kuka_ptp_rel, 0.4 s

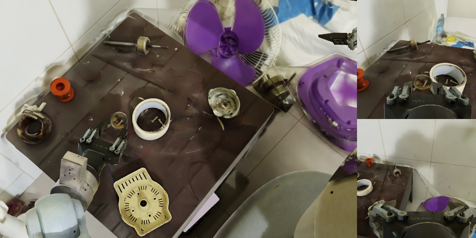R joints -112 76 72 135 19 -31 -38, 300 -337 252, 79 21 -58, 27 -96 1, 103. L joints 44 -55 5 -74 -17 2 42, 507 83 57, 39 -77 -51, -90 -43 -4, 42. Camera 166 228 951, 26 -26 -93, -71 -70 0

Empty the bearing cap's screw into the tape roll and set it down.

L: PTP_REL {A1 2.47, A2 -1.40, A3 0.90, A4 -5.73, A5 9.98, A6 -0.40, A7 -6.23}
L: GRIP(27.2)
